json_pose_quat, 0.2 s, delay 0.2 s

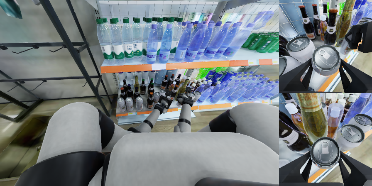R 571 -369 126, 71 -39 -58, -48 -88 1, 65. L 555 -206 127, 74 -54 -41, -59 -81 0, 65. Base. Camera 65 62 709, 70 0 -71, -1 -100 0
{"right": {"position": [0.571, -0.369, 0.126], "rotation": [0.115, 0.863, -0.217, 0.441], "gripper": 0.065}, "left": {"position": [0.555, -0.206, 0.127], "rotation": [0.168, 0.798, -0.260, 0.518], "gripper": 0.065}, "base": [0.000, 0.000, 0.000]}

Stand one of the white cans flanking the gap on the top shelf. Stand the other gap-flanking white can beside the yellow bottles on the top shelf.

{"right": {"rotation": [0.115, 0.862, -0.219, 0.442], "gripper": 0.024}, "left": {"position": [0.557, -0.207, 0.127], "rotation": [0.168, 0.796, -0.265, 0.518], "gripper": 0.025}}
